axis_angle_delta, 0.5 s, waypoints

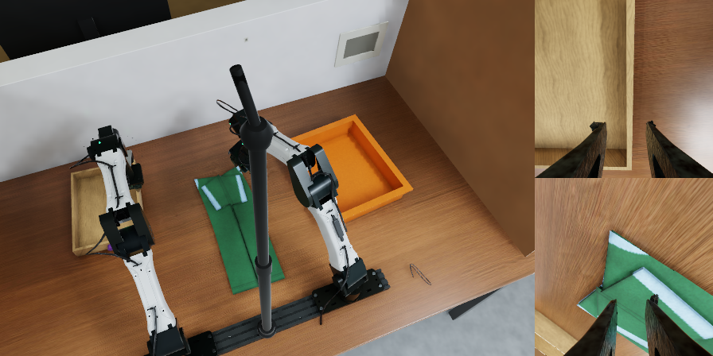R 490 -89 67, 24 24 -94, -81 -48 -33, 19. L 504 256 100, 9 0 -100, -8 -100 -1, 34. Camera -263 95 1187, 51 -19 -84, -35 -94 0

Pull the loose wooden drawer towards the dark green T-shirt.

right position: 2.9 1.2 1.9; rotation: 0.03 -0.14 -0.99 11.1; gripper: 1.9
left position: 0.0 -0.1 0.0; rotation: -0.85 -0.02 -0.53 0.3; gripper: 3.5
